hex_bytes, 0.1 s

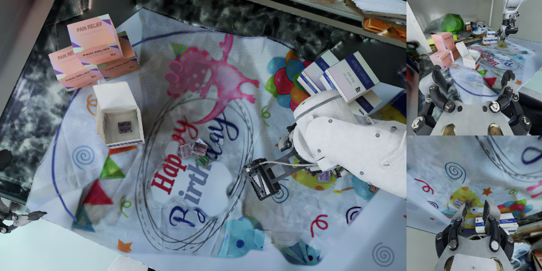R 187 857 133, 1 100 0, -45 0 89, 38. L -319 797 76, 82 -6 56, 56 0 -83, 120. Camera 921, 0 98 20, 100 0 0

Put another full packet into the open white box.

8478358027FA7FB7A1AD0800800800800800800000
